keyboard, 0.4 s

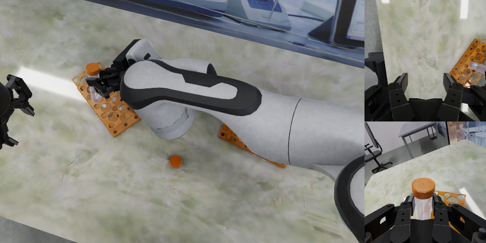R -219 719 411, -86 44 27, 42 31 85, 27. L -327 598 232, 0 100 1, 33 -1 94, 58. Camera 872, 0 93 37, 100 0 0

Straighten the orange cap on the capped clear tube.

R> d1 f6 w4 x26 L> r1 w1 x1
